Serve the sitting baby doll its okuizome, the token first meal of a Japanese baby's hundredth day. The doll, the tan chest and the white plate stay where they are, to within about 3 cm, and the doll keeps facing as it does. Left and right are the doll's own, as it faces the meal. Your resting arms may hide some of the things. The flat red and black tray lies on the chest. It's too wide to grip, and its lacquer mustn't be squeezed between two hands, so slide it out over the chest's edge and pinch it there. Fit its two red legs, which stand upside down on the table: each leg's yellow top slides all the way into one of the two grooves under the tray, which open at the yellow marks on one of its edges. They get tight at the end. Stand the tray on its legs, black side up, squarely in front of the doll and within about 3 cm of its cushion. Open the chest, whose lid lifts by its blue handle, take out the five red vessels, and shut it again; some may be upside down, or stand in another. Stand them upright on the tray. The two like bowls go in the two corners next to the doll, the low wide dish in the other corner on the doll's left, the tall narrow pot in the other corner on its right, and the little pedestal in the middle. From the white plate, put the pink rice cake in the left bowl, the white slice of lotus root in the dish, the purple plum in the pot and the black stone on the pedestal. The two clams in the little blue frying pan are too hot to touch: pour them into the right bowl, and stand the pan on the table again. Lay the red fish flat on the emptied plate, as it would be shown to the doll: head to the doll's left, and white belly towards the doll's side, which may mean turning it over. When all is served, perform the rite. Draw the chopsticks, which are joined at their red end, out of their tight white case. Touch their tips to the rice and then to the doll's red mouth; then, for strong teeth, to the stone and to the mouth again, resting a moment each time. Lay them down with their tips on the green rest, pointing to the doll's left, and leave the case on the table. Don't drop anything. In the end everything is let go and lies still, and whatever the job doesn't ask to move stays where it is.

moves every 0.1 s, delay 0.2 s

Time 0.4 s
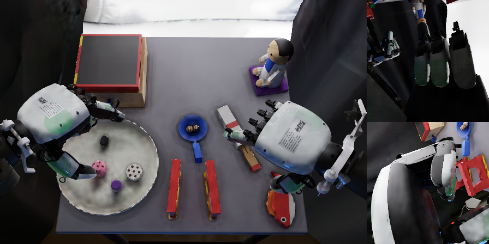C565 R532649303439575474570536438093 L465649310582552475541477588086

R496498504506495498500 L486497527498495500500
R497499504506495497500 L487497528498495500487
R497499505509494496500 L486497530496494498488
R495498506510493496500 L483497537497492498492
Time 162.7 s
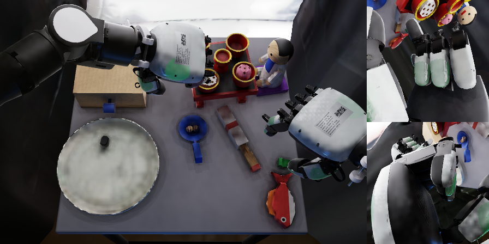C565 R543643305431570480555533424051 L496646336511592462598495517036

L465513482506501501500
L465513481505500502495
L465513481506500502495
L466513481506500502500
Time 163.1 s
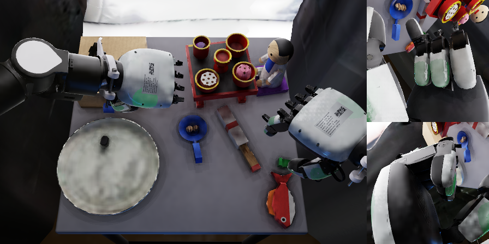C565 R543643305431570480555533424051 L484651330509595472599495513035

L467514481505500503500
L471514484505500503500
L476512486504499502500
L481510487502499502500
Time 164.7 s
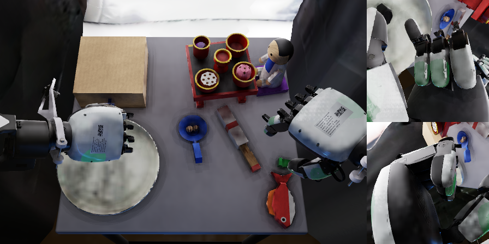C565 R543643305431570480555533424051 L462664319500600491600500509032

hold
L500505500
L500509499501500500500
L499511498
L500508498
L501507499
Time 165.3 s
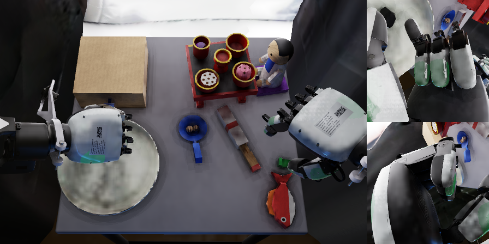C565 R543643305431570480555533424051 L461666319500600492600500510032

L501507500
L500509500
L500509500
L500506500
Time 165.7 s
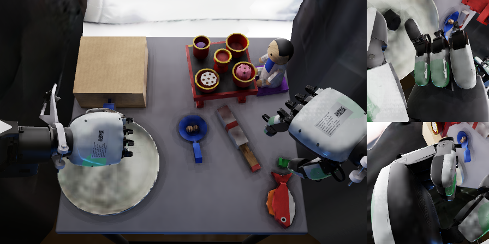C565 R543643305431570480555533424051 L461668319500600492600500510032

L501503499499499500479
L501502499499500500479
L501501499500500500487
hold
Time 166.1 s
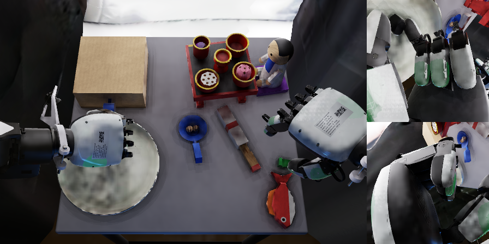C565 R543643305431570480555533424051 L461670319500600492599501510020

hold
hold
L502488501
L504476502500501499500
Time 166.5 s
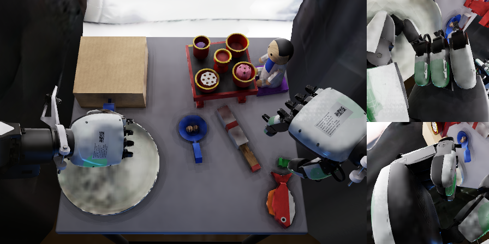C565 R543643305431570480555533424051 L461670319500600492599500510016

L519467513502503497500
L529465524503503497500
L533471527504504497500
L535478524504504498500
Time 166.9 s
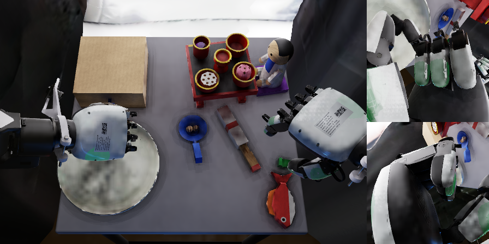C565 R543643305431570480555533424051 L465663320502599489600499510016

L534482522502503498500
L524488515502503498500
L523488515502503499500
L527488516
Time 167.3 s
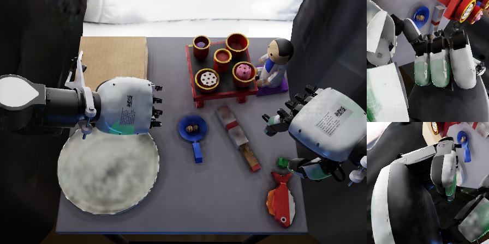C565 R543643305431570480555533424051 L477655328504600491600496507016

L531483522502502499500
L525487515502503498500
L525488513501503499500
L528488515
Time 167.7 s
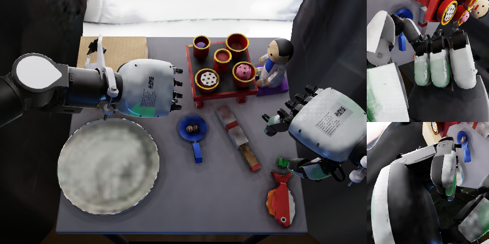C565 R543643305431570480555533424051 L486650334505600492600496505016

L532483522
L525487514
L525488513502503500500
L528487515
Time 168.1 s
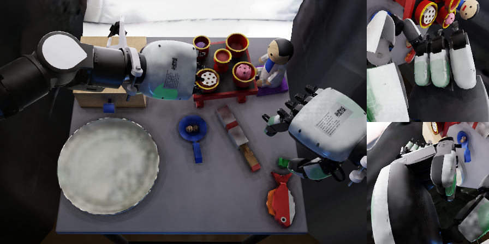C565 R543643305431570480555533424051 L495646340505600491600496504016

L531484521
L525487513501502500500
L525490510
L525490511
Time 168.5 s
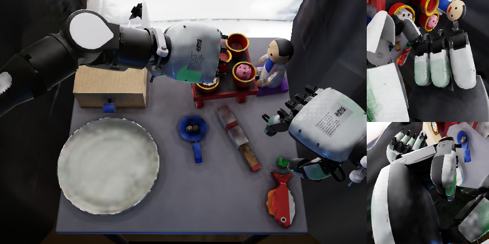C565 R543643305431570480555533424051 L504642345504600492600496502016

L523490514500500501500
L522490512
L519493508501502501500
L515497506
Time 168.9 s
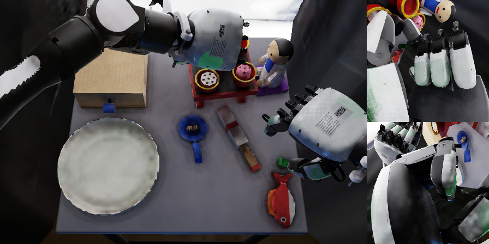C565 R543643305431570480555533424051 L512639349503600491600497502016

L511499505
L509500505500500501500
L508500505
L508500504
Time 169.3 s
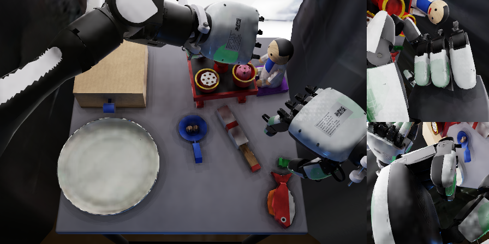C565 R543643305431570480555533424051 L517638352501600492600499500016

L508500504500500501500
L508500504
L505499502
L503498501
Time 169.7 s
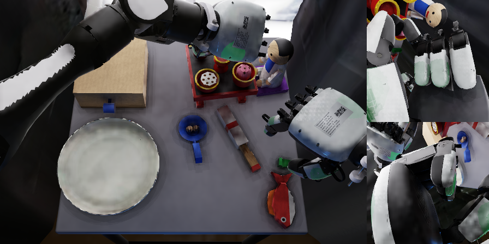C565 R543643305431570480555533424051 L520639353500600491600500501016

L501498501
L500498501
L500498501
L500498501
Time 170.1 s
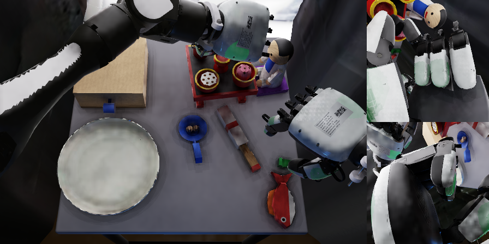C565 R543643305431570480555533424051 L521639353500600491600500500016

L499498501
hold
hold
hold
hold
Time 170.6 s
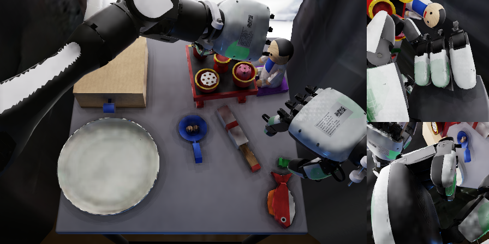C565 R543643305431570480555533424051 L521639353500600491600500500016

L500504500
L500507501
L499509501501500501500
L500508500
L501507500
L501507500
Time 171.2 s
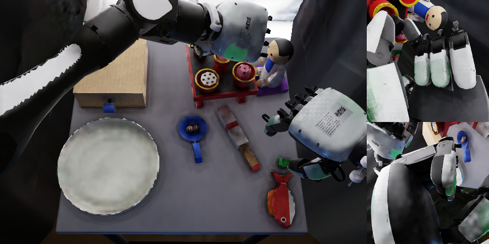C565 R543643305431570480555533424051 L520641354499600492600501500016

L501508499
L500506499499500500521
L500503499499500500521
L501501500500500500513
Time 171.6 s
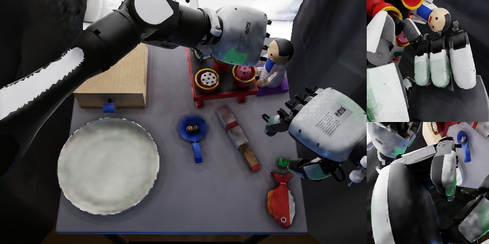C565 R543643305431570480555533424051 L520643354499600493600501500016

L501501500500500500509
L501501499500500500507
L500501499500500500506
L500501499500500500505
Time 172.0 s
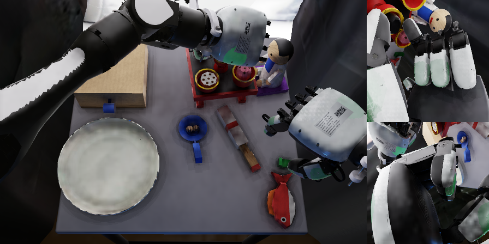C565 R543643305431570480555533424051 L520643354499600492600501500025

R494503502503496497500 L499488500
R488505503506492494500 L498476500
R481506503508489493493 L485474501501501499500
R478507503509488492493 L470480502501501498500
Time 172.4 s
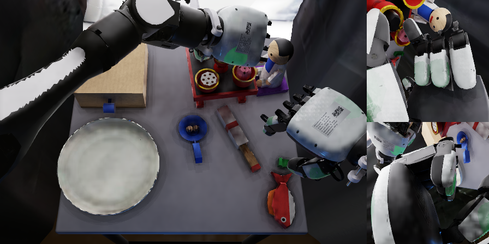C565 R542643305434572480559534426051 L521642353498600491600502500026

R484505503506492495500 L471492502
R487504502504493497493 L467500503
R488505503505493495494 L464502502
R486505503507492494495 L460504499
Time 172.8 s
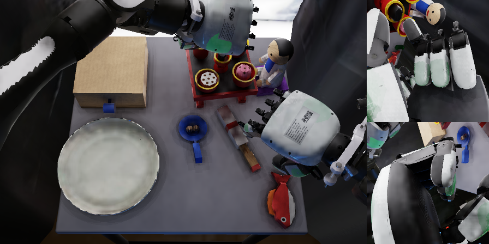C565 R536645307444580480571534439049 L512635354500600492600500499026

R489503501504494497500 L470504499
R489504501504494497494 L467504500
R488505503506493495495 L464504500
R485505503507492494500 L460505498499500500500
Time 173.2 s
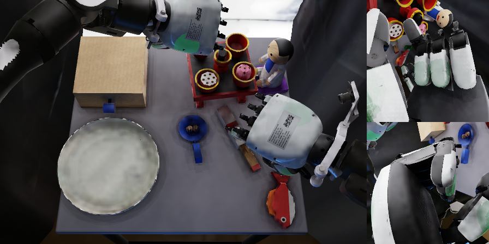C565 R532647308451585481579533448044 L500636355500600493600500499026

R488503501505494496500 L469505499
R488504501504494497494 L467504501
R488505503506493495494 L464504500
R486506503507492494495 L460505499
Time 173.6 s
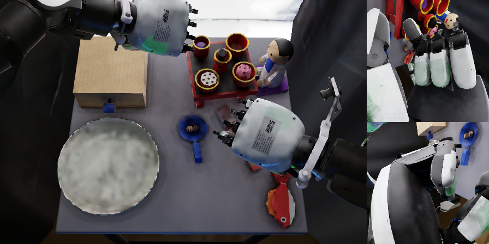C565 R527648308459590483585531458040 L488637355500600492600500499026

R488504501505494496500 L468505500
R488504502505494497494 L465505501
R487505503506493495495 L463505500
R485506503507492494500 L460506499
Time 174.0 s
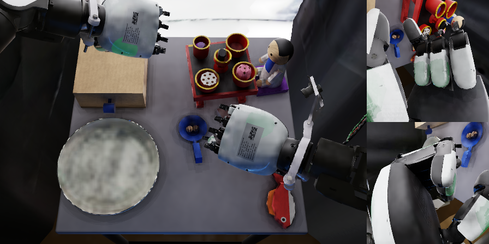C565 R523650309467593487591528468035 L477639355500600492600500499026

R488504501505494496500 L469504499
R489504501505494497500 L467504500
R488505502506493495500 L465504499
R486507503507493494500 L460506498499498501500
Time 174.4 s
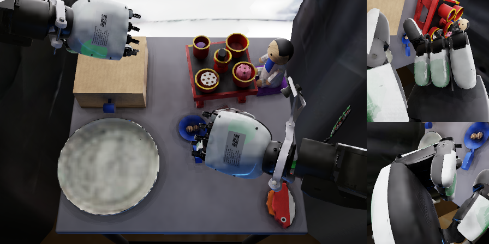C565 R519652310474596492595524479032 L465640355500600492600500499026

R488504501505495496500 L469504498
R488506500506494496500 L471504499
R488507502507493495500 L474503499
R487508501506493495500 L475504498
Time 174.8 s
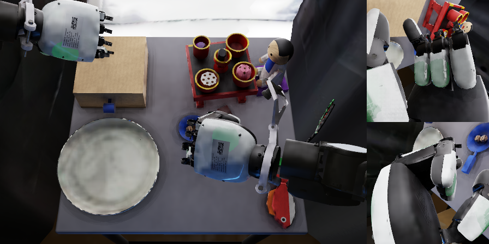C565 R515654311482598498598518489032 L453642355499600492600501500026

R490504501504495497500 L482502499
R491505501505494496500 L490501499
R491507502507493495500 L496500500
R491508501507494495500
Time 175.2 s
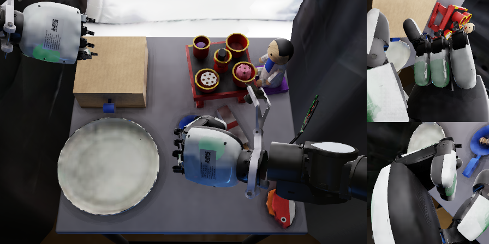C565 R511657311488599505599512498032 L446643355499600492600501500026

R491507500505495496500
R495505499502497498500
R497505500502497498500
R497506501504496497500
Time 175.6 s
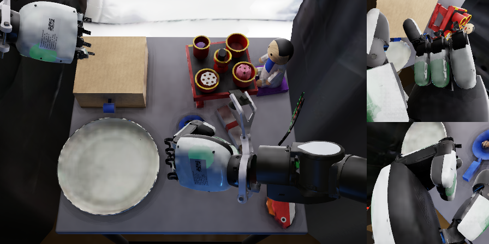C565 R508659312493599512600506506032 L445643355499600492600501500026

R497507501505496496500
R497508499503496497500
R498505499
R499502500
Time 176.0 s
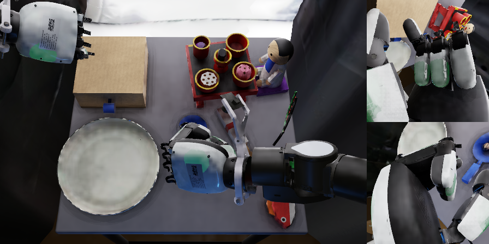C565 R507661312497599517599501511032 L445643355499600492600501500026

hold
hold
hold
R500506500
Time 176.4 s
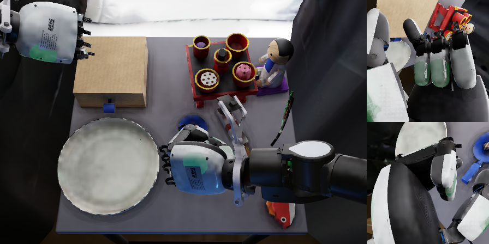C565 R507662312497598517599500513032 L445643355499600492600501500026

R500511499
R501513498
R500509498
R500507499
R500507499
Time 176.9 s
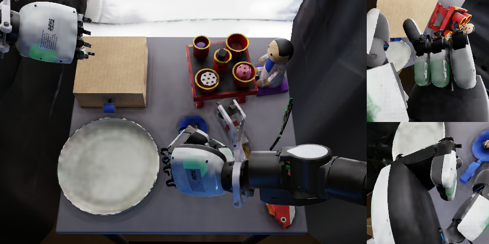C565 R507665312498598518599500513032 L445643355499600492600501500026

R500508499
R500509499
R500508499
R500505499499501500470
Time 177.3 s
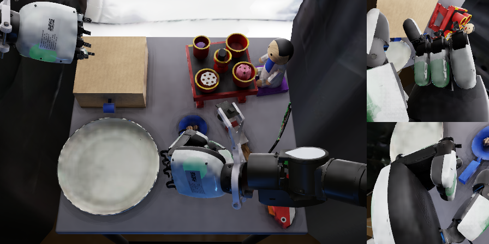C565 R507667312497598518599500513032 L445643355499600492600501500026

R500502499500501500470
R500501499500500500483
R500502499499500500492
R500501500499500500492
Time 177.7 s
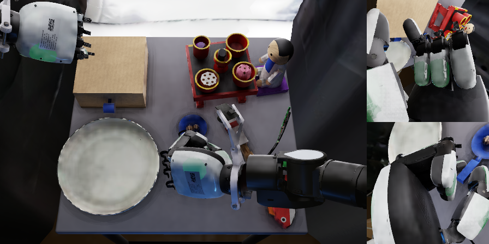C565 R507669313497598518599500512012 L445643355499600492600501500026

R500501499500500500492
hold
hold
hold
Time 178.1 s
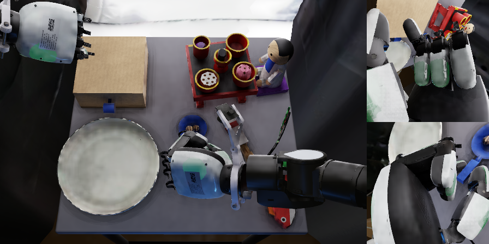C565 R507669312497598518599501512012 L445643355499600492600501500026

hold
R498490499499501499492
R495480497
R479471496501504498492
R465468495503507497492
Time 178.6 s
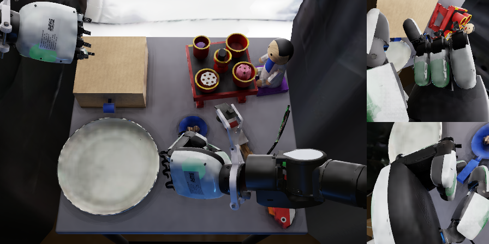C565 R507668311499599515599500511012 L445643355499600492600501500026

R459462503504511499492
R460459509504513500492
R472458522505516501492
R482460532507518501492
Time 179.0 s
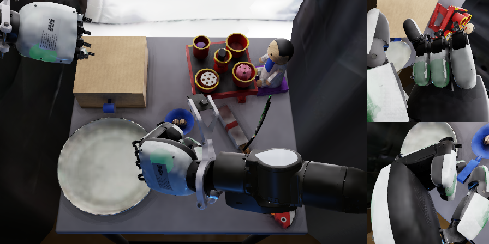C565 R497657312505599515600496497012 L445643355499600492600501500026

R492464537506519502492
R497468539505520503492
R500473538504519504492
R502476537503518504492
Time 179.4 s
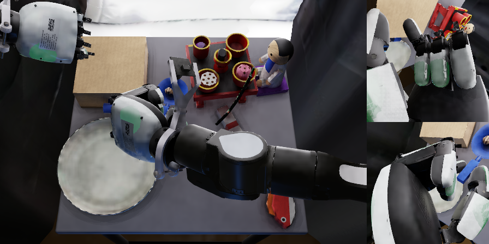C565 R492644323507598517596498471012 L445643355499600492600501500026

R502484526502512502492
R503486526502512502492
R504486530501516504492
R505484535502519505492
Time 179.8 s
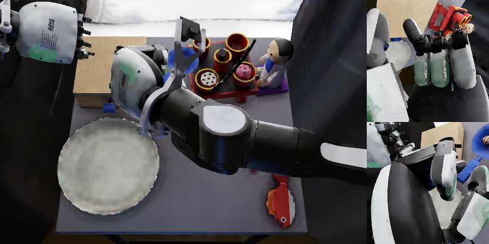C565 R494637335507598518587503450012 L445643355499600492600501500026

R507485536502520505492
R507489533501520505492
R507490531501519504492
R507491529500519504492
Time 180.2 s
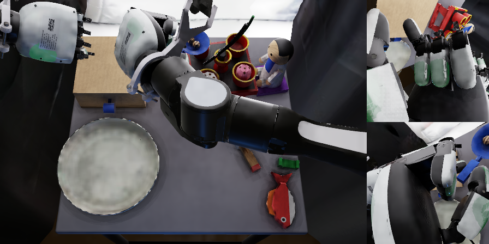C565 R497633346504599515571508430012 L445643355499600492600501500026

R508492527500519505492
R508494525500520505492
R509496523500520505492
R508497520500519505492
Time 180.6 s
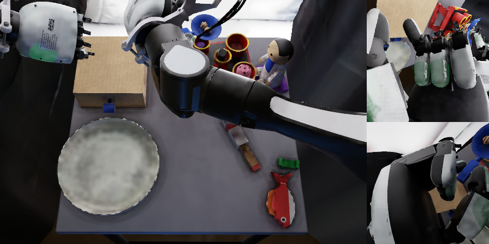C565 R500632357501599513548511413012 L445643355499600492600501500026

R506498517500517505492
R504497512500512503492
R503498509500510502492
R503500508500510503492
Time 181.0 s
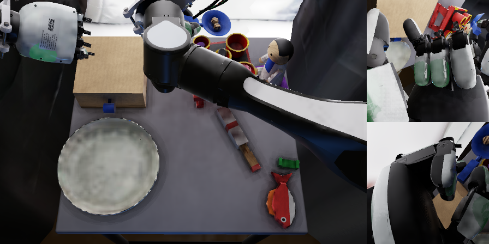C565 R504632363497599513524513404012 L445643355499600492600501500026

R503501507500510503492
R502500506500508502492
R502501505500508502492
R501503504500509502492
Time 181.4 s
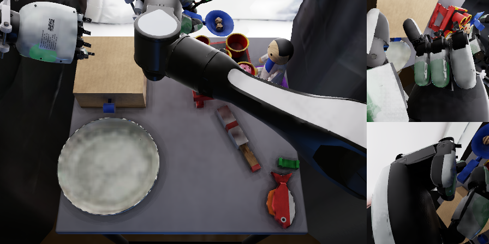C565 R505633366494599513511514401012 L445643355499600492600501500026

R502504503500509502492
R500502502500505501492
hold
hold
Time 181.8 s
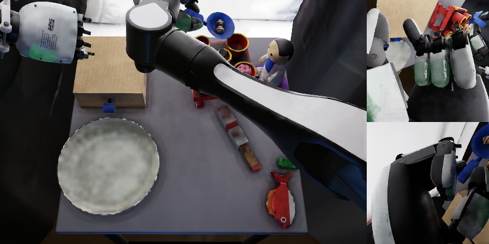C565 R506635367492599514499514401012 L445643355499600492600501500026

R501498501
R501498501
R501498501
hold
R504497499504499505492
R507496498507498510492
